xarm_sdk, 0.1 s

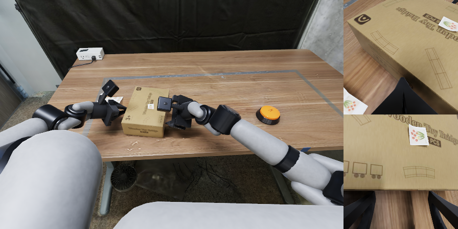R 510 79 43, 44 63 -65, 86 -9 50, 66. L 524 246 49, 55 -65 -52, -78 -62 -4, 0. Base. Camera 68 59 507, 69 2 -72, 2 -100 0
right.set_servo_cartesian([509.8, 79.2, 43.4, 142.5, -35.4, 108.0])
right.set_gripper_position(623)
left.set_servo_cartesian([523.9, 246.0, 48.9, -175.5, -58.2, -55.4])
left.set_gripper_position(0)
base.move(0.0, 0.0, 0.0)

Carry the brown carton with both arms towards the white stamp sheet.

right.set_servo_cartesian([501.9, 94.2, 43.2, 141.4, -36.8, 110.2])
right.set_gripper_position(620)
left.set_servo_cartesian([520.7, 236.7, 42.6, -176.8, -59.3, -55.3])
